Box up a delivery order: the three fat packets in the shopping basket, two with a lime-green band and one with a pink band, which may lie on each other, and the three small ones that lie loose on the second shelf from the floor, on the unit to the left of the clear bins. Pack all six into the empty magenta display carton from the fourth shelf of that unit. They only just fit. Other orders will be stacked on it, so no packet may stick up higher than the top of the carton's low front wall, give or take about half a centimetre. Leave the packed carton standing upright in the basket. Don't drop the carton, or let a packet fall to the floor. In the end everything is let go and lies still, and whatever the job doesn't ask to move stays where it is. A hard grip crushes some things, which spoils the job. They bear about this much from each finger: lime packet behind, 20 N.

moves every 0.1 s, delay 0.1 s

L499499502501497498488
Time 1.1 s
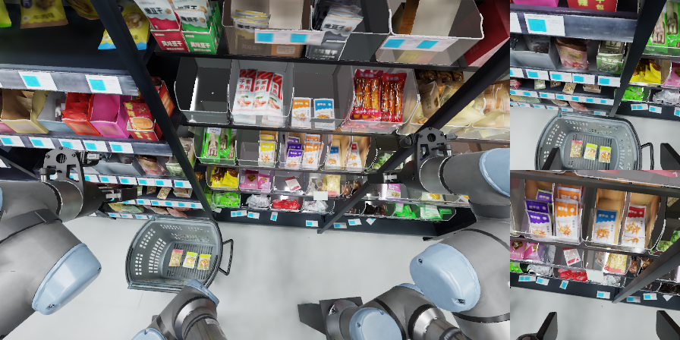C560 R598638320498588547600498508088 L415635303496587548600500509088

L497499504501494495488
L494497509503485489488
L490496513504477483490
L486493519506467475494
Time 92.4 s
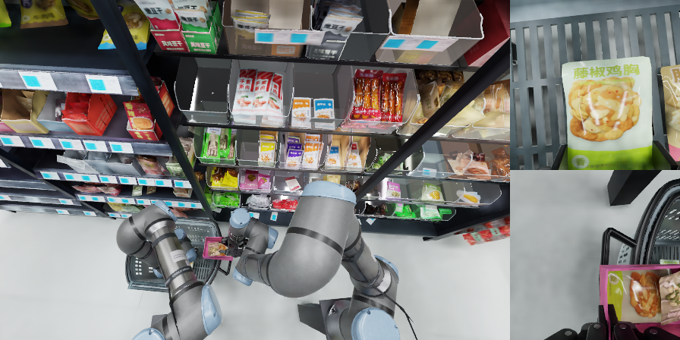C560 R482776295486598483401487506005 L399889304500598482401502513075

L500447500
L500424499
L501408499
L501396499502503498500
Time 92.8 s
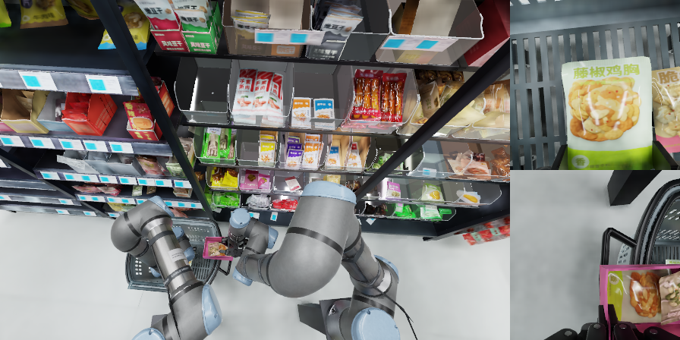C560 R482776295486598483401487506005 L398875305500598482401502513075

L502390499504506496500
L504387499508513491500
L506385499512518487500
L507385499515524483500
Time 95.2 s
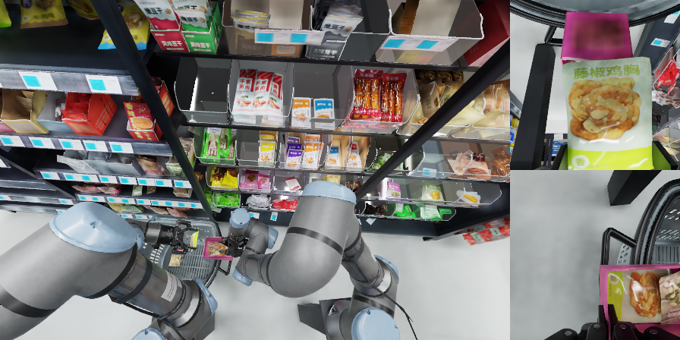C560 R482776295486598483401487506005 L449748298581558500501500600075

L525501494503505496500
L514501497501502498500
L507501498
L504501499
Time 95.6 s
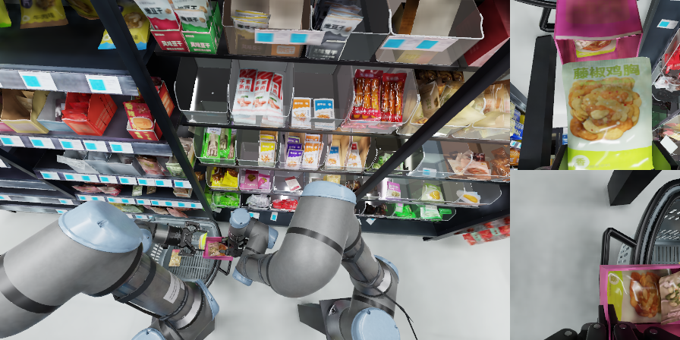C560 R482776295486598483401487506005 L454748296583556498505497600075

L502501499
hold
hold
hold
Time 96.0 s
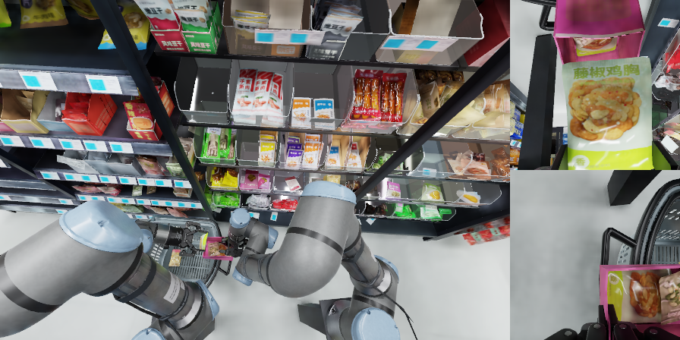C560 R482776295486598483401487506005 L455748296583556498505498600075

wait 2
L506501500
L512502499500501499500
L521504498499501498500
L528506498
L529509497498501498500
L527512498
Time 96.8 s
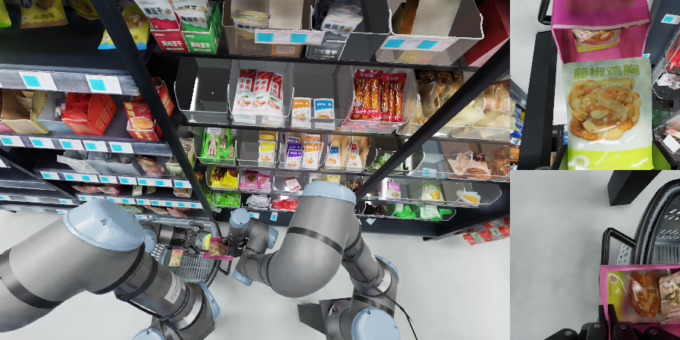C560 R482776295486598483401487506005 L460750296584555497505498600075

L519521498
L510529499
L503537499
L499542500
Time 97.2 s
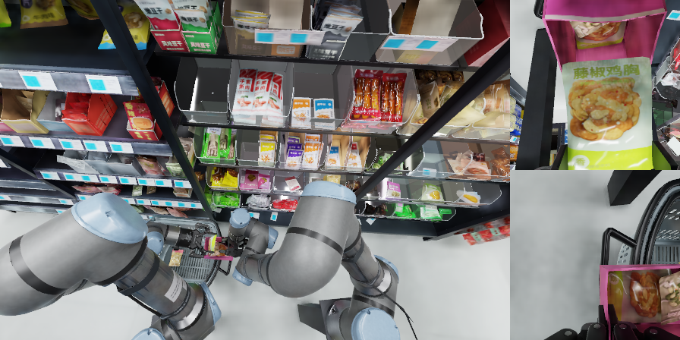C560 R482776295486598483401487506005 L464755295584554496506499600075

L497540500
L496536501
L496526501
L497517501
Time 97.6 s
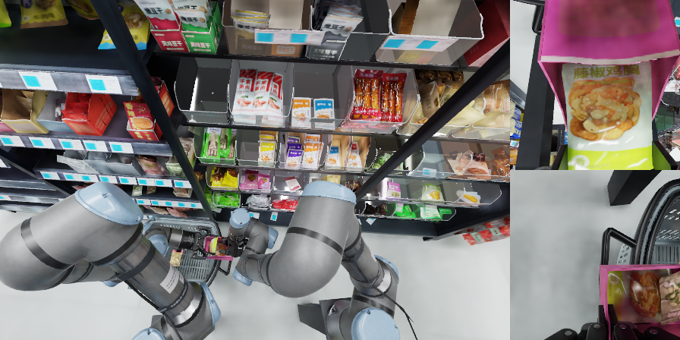C560 R482776295486598483401487506005 L464764295584554496505500600075

L498509500500500500513
L498505500500500500513
L499502500500500500513
L499500501500500500513
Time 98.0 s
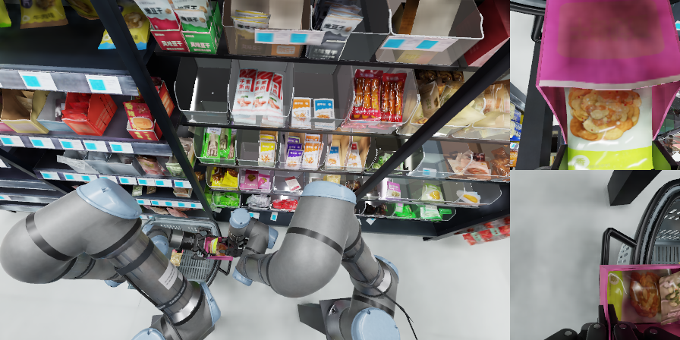C560 R482776295486598483401487506005 L464767295584554496505500600082

L499499501500500500506
hold
L500498500
hold
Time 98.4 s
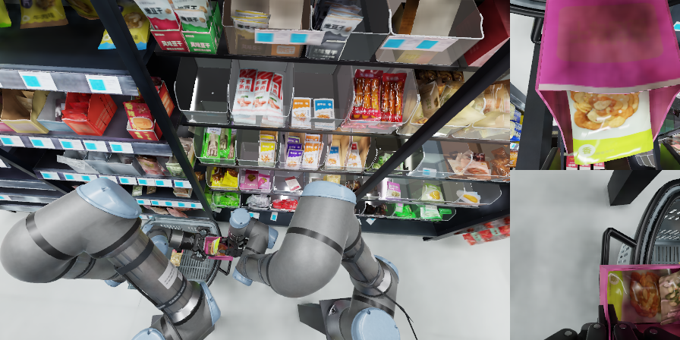C560 R482776295486598483401487506005 L463767295584554496505500600088

hold
hold
hold
hold
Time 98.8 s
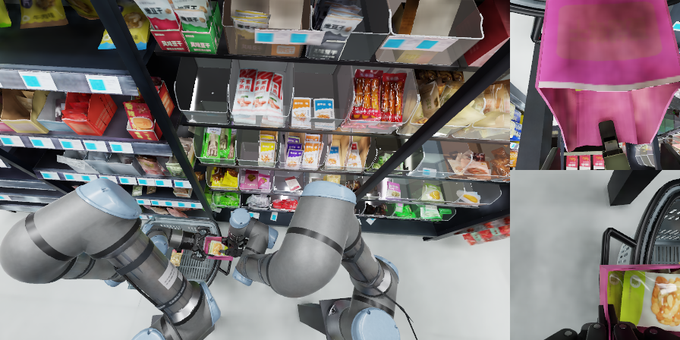C560 R482776295486598483401487506005 L463766296584554496505500600088

hold
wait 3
L496495500
L492490500
L478479502502501501487
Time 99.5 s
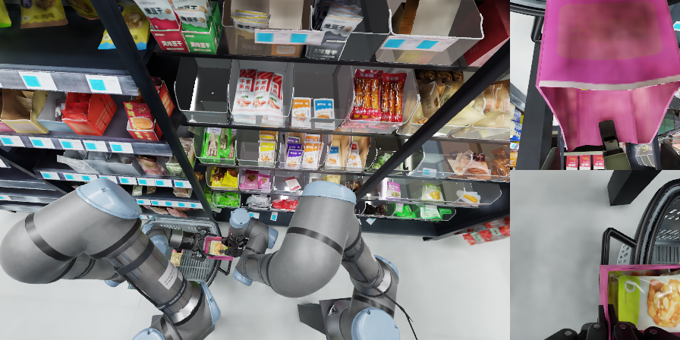C560 R482776295486598483401487506005 L463766295584554496505500600088

L465470505503502503487
L448472513509507510487
L436477519515511517490
L421485527522517526495
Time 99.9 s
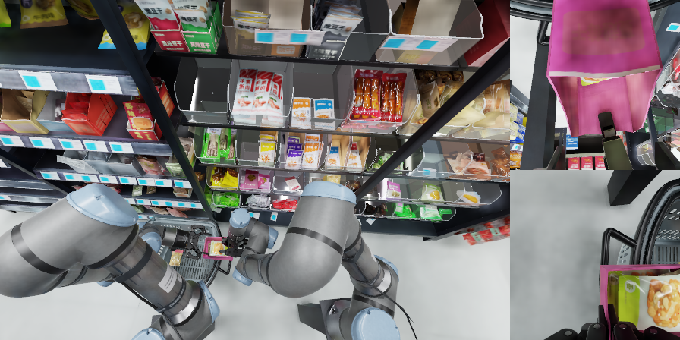C560 R482776295486598483401487506005 L454760297582558495509496600075

L409491533528521533500
R501501500500500503496 L400496540532524537500
R501502500501500507496 L395499544534526540500
R503505500501500515496 L394505549535526541500
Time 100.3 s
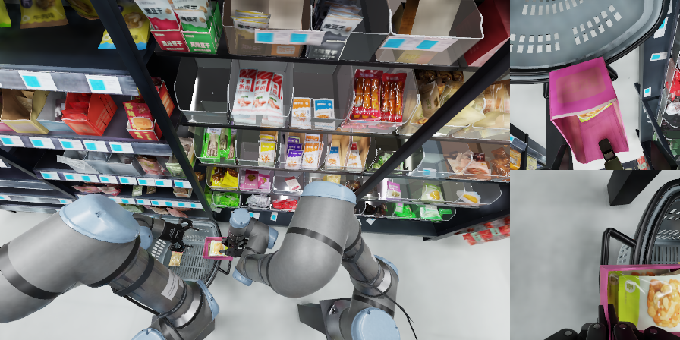C560 R482776295485597483401485506005 L433759305562578499530478593075

R505507500501500522496 L394509553535526542500
R506508500501500527496 L397516558535526541500
R507509500501500530496 L399521561534526541500
R506507500501500527496 L404527564533525539500
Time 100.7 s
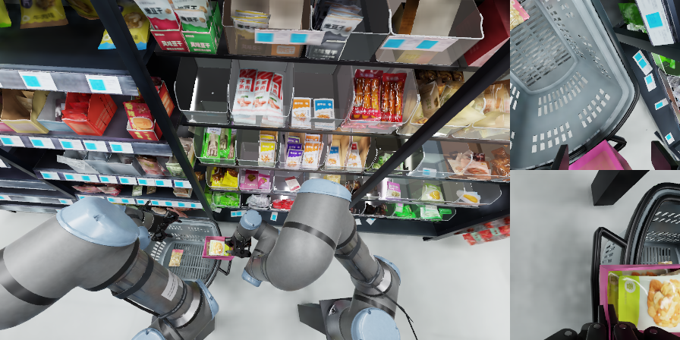C560 R482778295467593484406467506005 L408762317533593514558468575075

R506506499501500523496 L408532566532524538500
R505503499501500516496 L412537568531523537500
R503502499501500510496 L416541569530522536500
R502501499501500506496 L419544570529522535500
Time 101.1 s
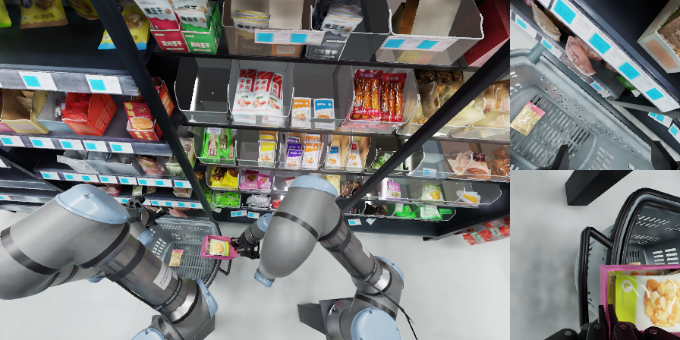C560 R483779295451586485413451505005 L385770333508593535581473553075

L421545570529522535500
R500500500500500497496 L427543566527521532500
R500498500500500493496 L433541561525519530500
R498496500499500485496 L448533548520515524500
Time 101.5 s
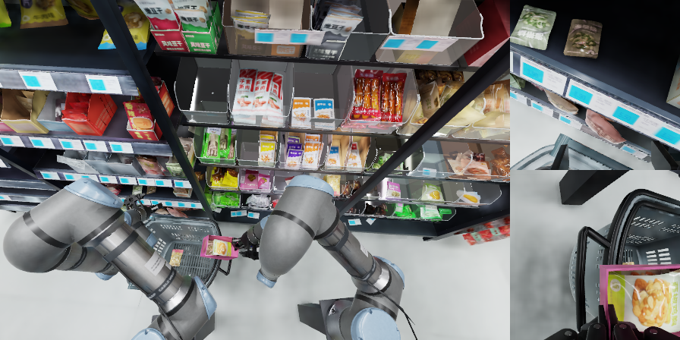C560 R484779295450585485413450505005 L366781350491582556594488532075

R495493501499500480496 L460526537515512519500
R495491501499500476496 L475517523510507512500
R494490501499500473496 L485511514506505507500
R495490500499500475496 L492506507503502504500
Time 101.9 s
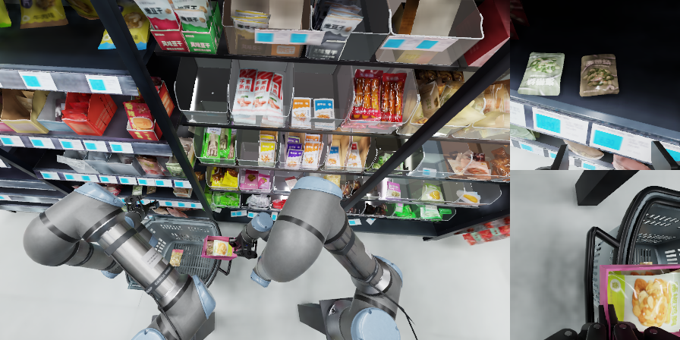C560 R483778295465592484406465506005 L357786358485573566597499523075

R496491500499500477496 L496503504
R497492500499500484496 L498502502
R498494500500500490496 L499501501
R498496500500500494496
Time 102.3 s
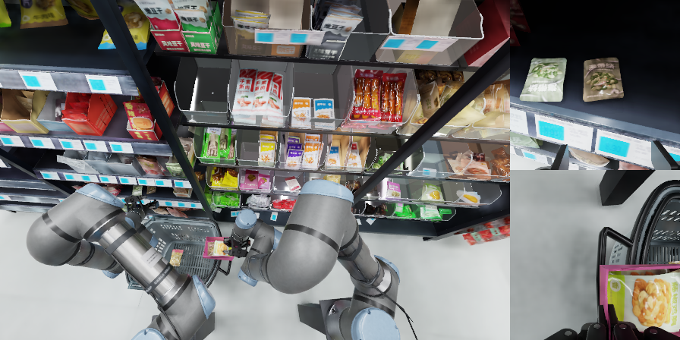C560 R482777295481597483402482506005 L356787359485572568598500522075

R499497500
R499498500
R499498500
R499498500
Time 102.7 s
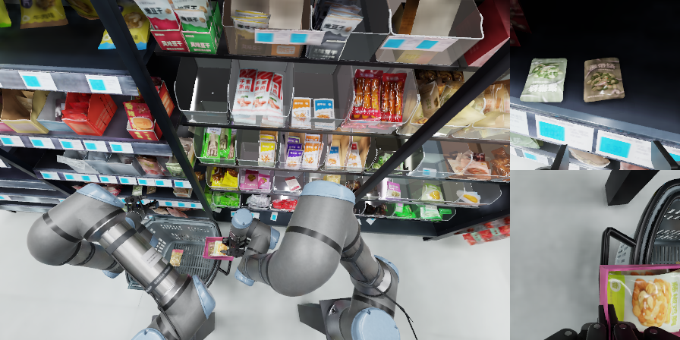C560 R482776295484597484401485506005 L356787359485572568598500522075

hold
hold
hold
hold
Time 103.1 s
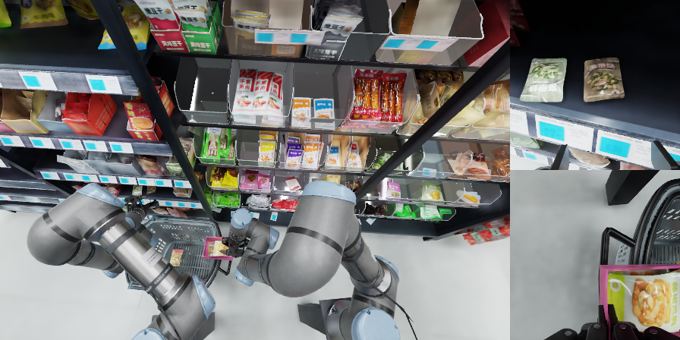C560 R482776295484597484401485506005 L356787359485572567598500522075

hold
L498500507
L497501513
L493504528
L490506541
L489510550
L488511556
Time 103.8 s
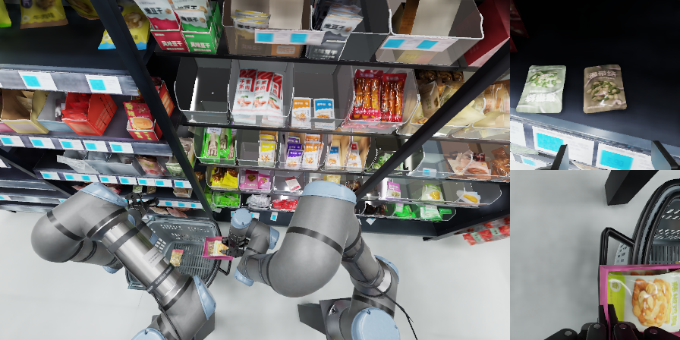C560 R482776295484597484401485506005 L355788366485572567598500522075

L489514553
L490517549
L492518537
L494518527
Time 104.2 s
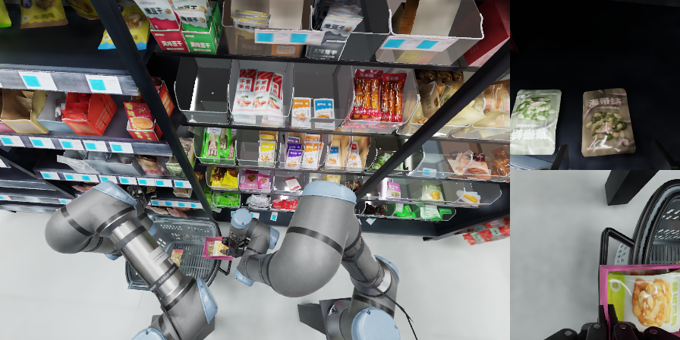C560 R482776295484597484401485506005 L352791379485572567598500522075

L496514517
L498510510
L499506505500499500460
L500504503500499500460
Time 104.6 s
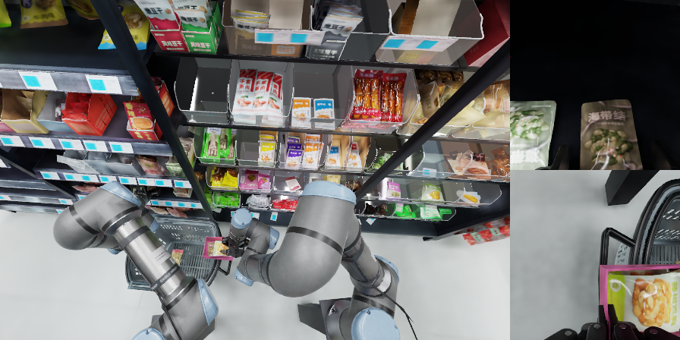C560 R482776295484597484401485506005 L351794383485572567598500522075

L500503501500499500460
hold
L500500500500500500465
L501500498500500499479
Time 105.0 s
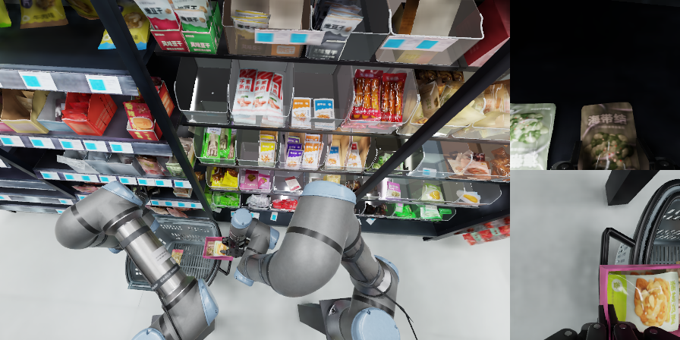C560 R482776295484597484401485506005 L351794383484572568597500523049

L501499497500500499481
L501499497500500499482
L501499498500500499482
L500499498
hold
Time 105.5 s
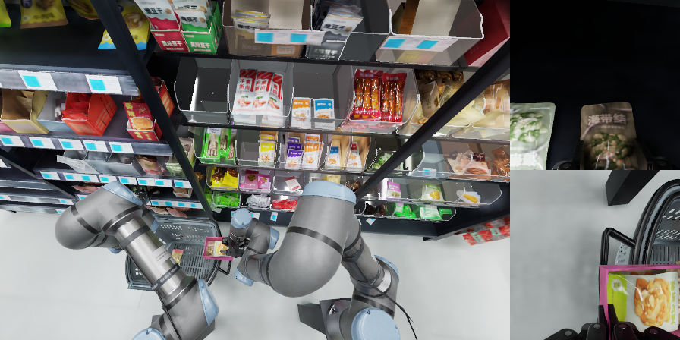C560 R482776295484597484401485506005 L351794383485572568597499523048

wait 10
L501494498
L501490495499500501490
L504487485
L505486475
L509487456
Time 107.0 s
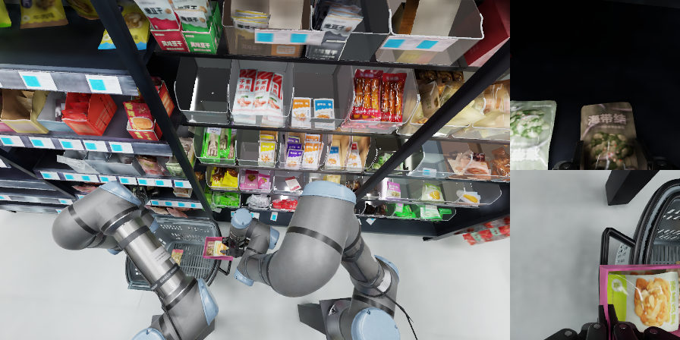C560 R482776295484597484401485506005 L352792380485572567597500523048

L512488440
L517488426
L519488416
L529484413498501499490
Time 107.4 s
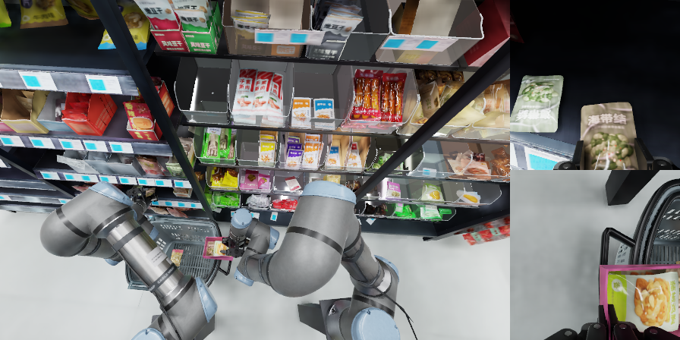C560 R482776295484597484401485506005 L355789365484573567597500523048

L537480413495502498490
L553472421490505497490
L566465428486506496490
L577459436482508495490
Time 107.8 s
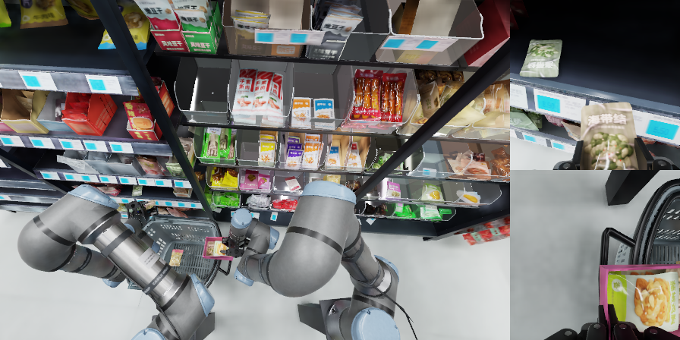C560 R482776295484597484401485506005 L365784345487576563598500520048

L584456440479508494490
L589454443478509493490
L591454444477509493490
L592454444477509493490
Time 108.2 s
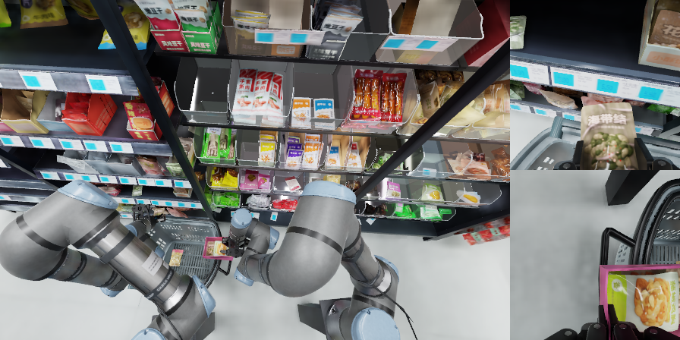C560 R482776295484597484401485506005 L385773332496587550599497514048

L592455444477510493490
L594457444476510493490
L595459445476510493490
L597465446476509494490
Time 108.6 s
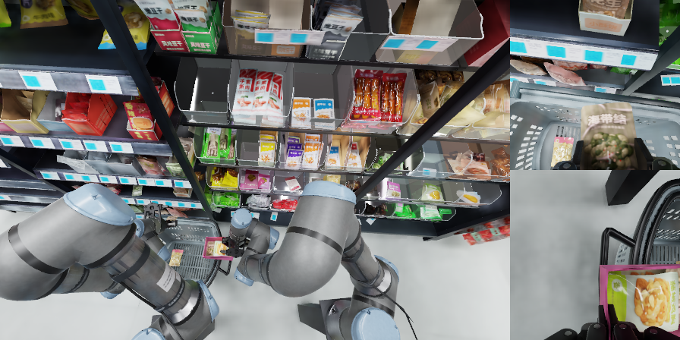C560 R482776295484597484401485506005 L408762319505595532600493507048

L599469446476509494490
L601478448477509494490
L603485450477509494490
L597493455479509494490
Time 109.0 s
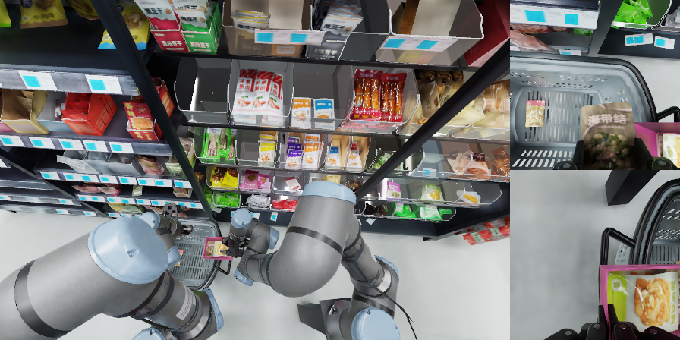C560 R482776295484597484401485506005 L432755307512598512599488501048

L589498460481508495490
L568512470485506496490
L550525478488505497490
L529537487492503498490
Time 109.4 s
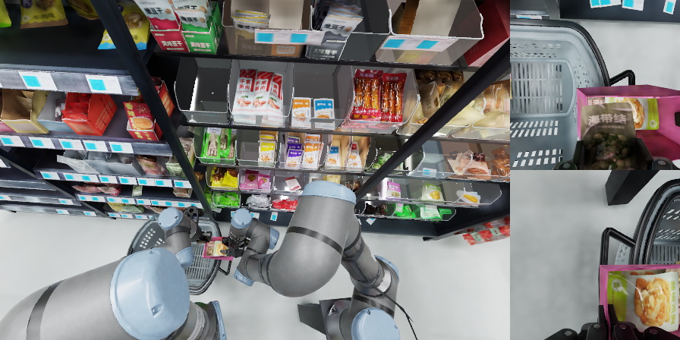C560 R482776295484597484401485506005 L452756298517598497598483497048

L513546494495502499490
L503544498
L498539500
L497527501
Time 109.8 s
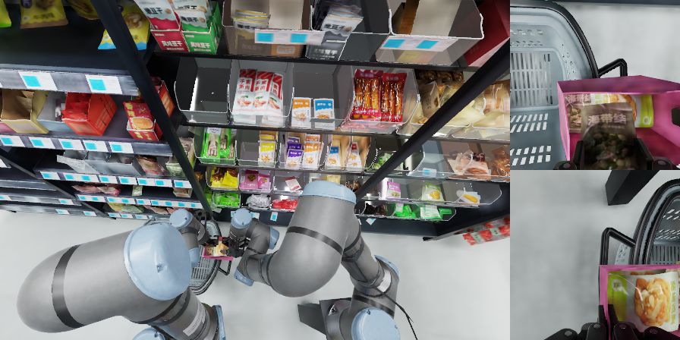C560 R482776295484597484401485506005 L456766296518598492598481496048

L497517501
L498509501500500500514
L498505501500500501509
L499503501500500501509
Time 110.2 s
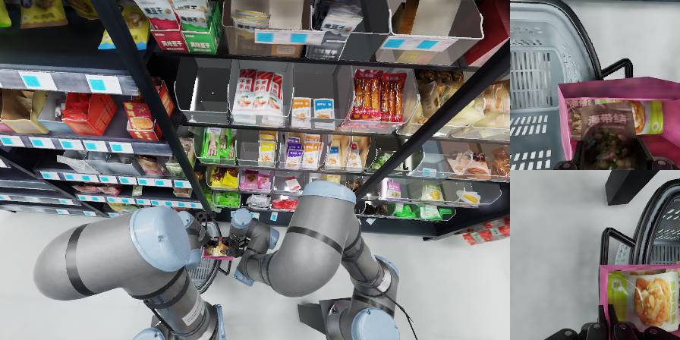C560 R482776295484597484401485506005 L455770296518598492598481496048

L499501501500500501509
L500500501500500500508
hold
hold
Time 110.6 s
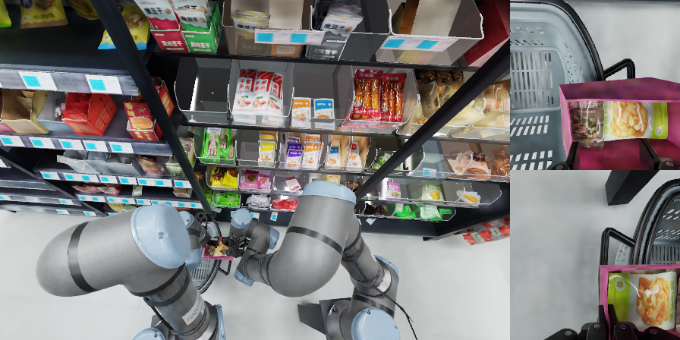C560 R482776295484597484401485506005 L455771296517598492598482496057

hold
hold
hold
hold
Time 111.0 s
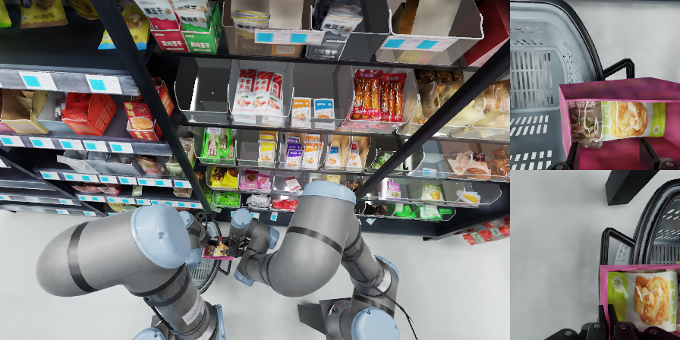C560 R482776295484597484401485506005 L455771296518598492598482496057

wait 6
L499495500
L498489500
L495475501500498501500
L492462502500497501500
L480466503499488502531
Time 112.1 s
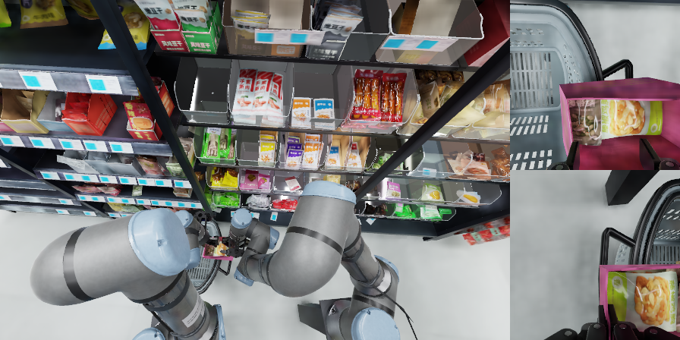C560 R482776295484597484401485506005 L454767296518598492598482496057

L469474504498480502531
L453492506496468503531
L441507506495459504531
L429520507494449505521
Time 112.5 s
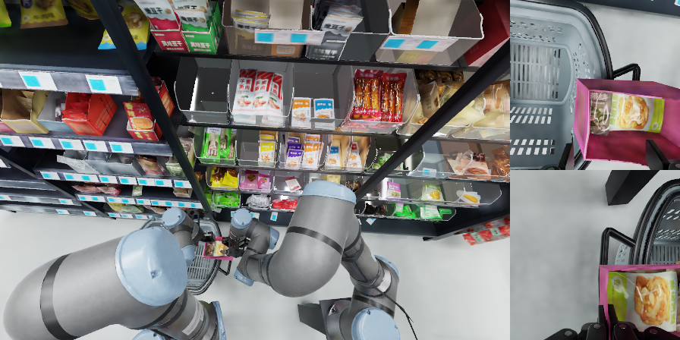C560 R482776295484597484401485506005 L446761298517598493598484515082

L420529508493442505506
L414534508492438506500
L410537508492435506500
L408538507492434506500
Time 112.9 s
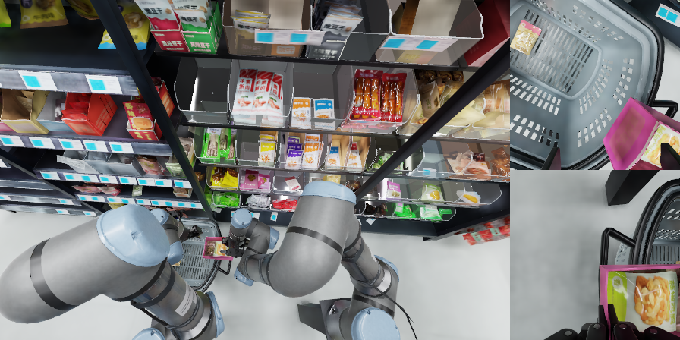C560 R482776295484597484401485506005 L427768300515599495580490560088

L407539507492433506500
L408540507492433506500
L409541507492433506500
L414546506491433507500
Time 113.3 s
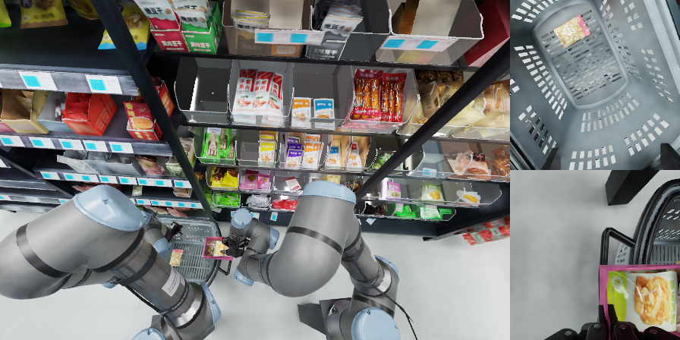C560 R482776295484597484401485506005 L405778302513599497536499593088

L419550506491433507500
L428558506491433508500
L437566506491433509500
L449576505491433510500
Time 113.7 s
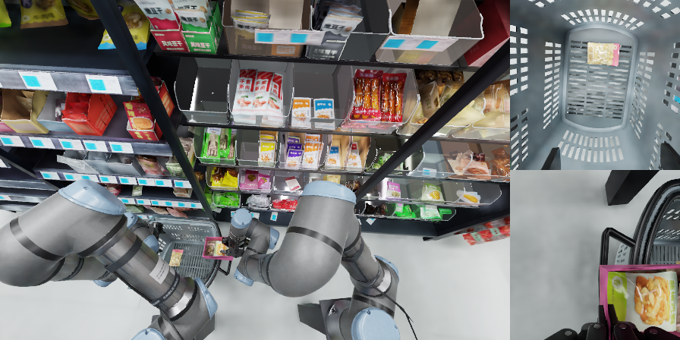C560 R482776295484597484401485506005 L386790303509600495480506598088

L458584505491434511500
L470594504490434512500
L479601504490435513500
L486606504490435513500
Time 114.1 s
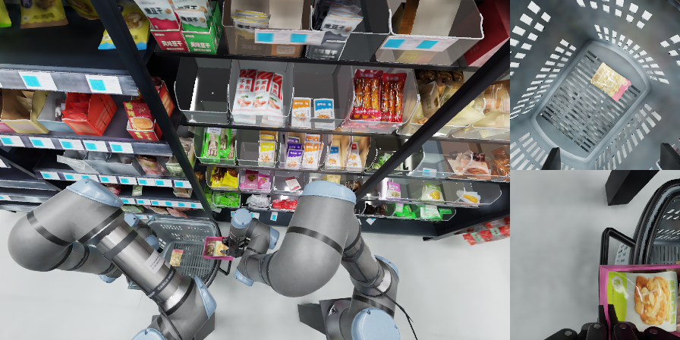C560 R482776295484597484401485506005 L376810304503599490431509572088

L491610504489436513500
L495611503490442512500
L497612502491448511500
L499613501493461508500
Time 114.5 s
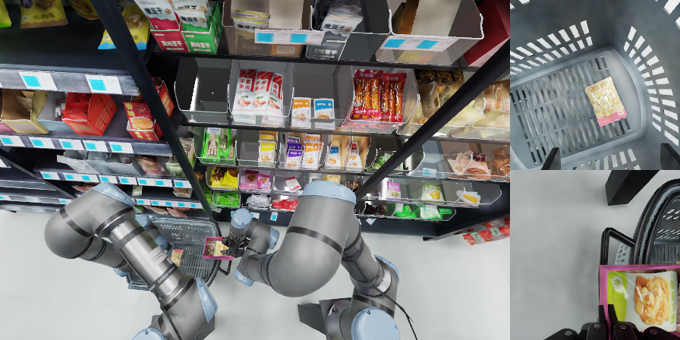C560 R482776295484597484401485506005 L373836306500598483404505527088

L500613500495472506500
L501606499497483504500
L501598499498490502500
L501578498499495501500
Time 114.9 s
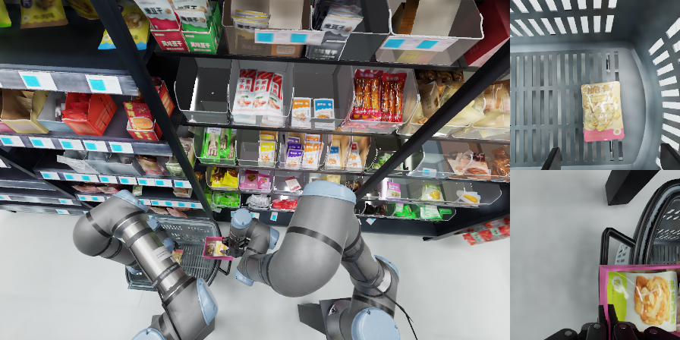C560 R482776295484597484401485506005 L373862306500598479400501505088

L501561498
L502540498
L501524498
L501513499
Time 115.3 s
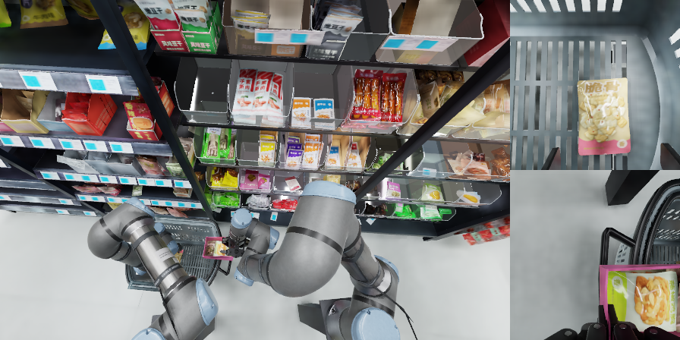C560 R482776295484597484401485506005 L373876306500598479400501503088

L501507499
L501504499
L501502499
hold
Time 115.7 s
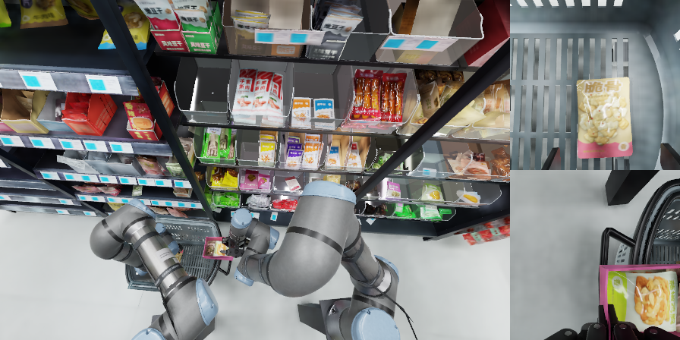C560 R482776295484597484401485506005 L373878306500598478400501503088

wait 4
L500507499
L500515498499500500500
L500531496
L500544494498500501500
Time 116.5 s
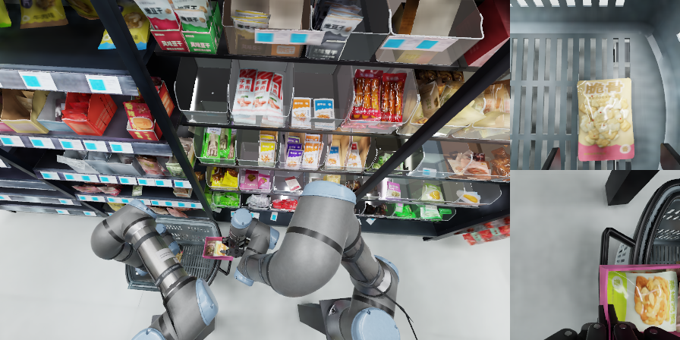C560 R482776295484597484401485506005 L374880305500598478400501503088

L500550495
L500551496
L500544498
L500537499
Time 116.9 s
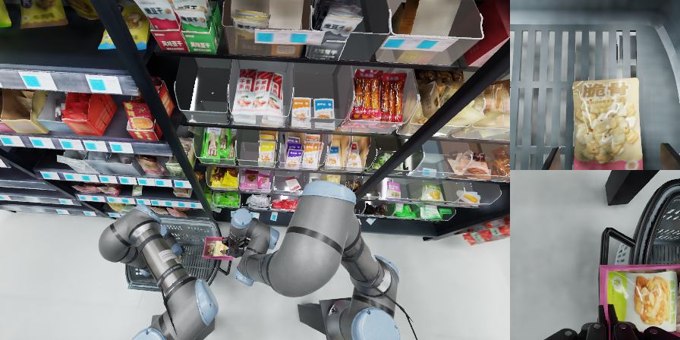C560 R482776295484597484401485506005 L374892304499597477400500503088

L500525499
L500515499
L500508500500500500480
L500504500500500500480
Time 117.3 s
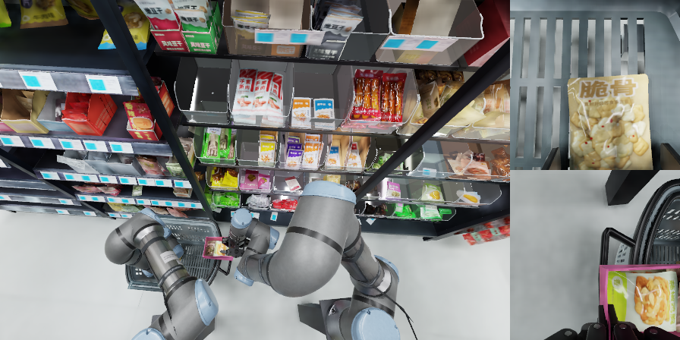C560 R482776295484597484401485506005 L374897304499597476400500503088

L500502500500500500480
hold
L500500500500500500490
L500498500500500499495
